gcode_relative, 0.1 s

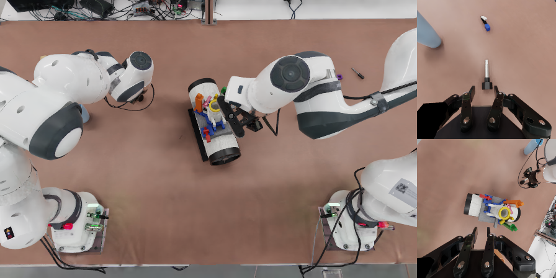R 263 -89 320, 23 14 -96, 83 49 27, 26. L 497 332 55, 19 31 -93, 87 -48 2, 50. Camera -87 14 1038, 35 0 -94, -1 -100 0

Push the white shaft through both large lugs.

T1 G91 G1 X0.0 Y0.0 Z0.0 A0.0 B0.0 C0.0 S25.4
T2 G91 G1 X0.8 Y1.1 Z-3.2 A0.0 B0.0 C0.0 S50.4
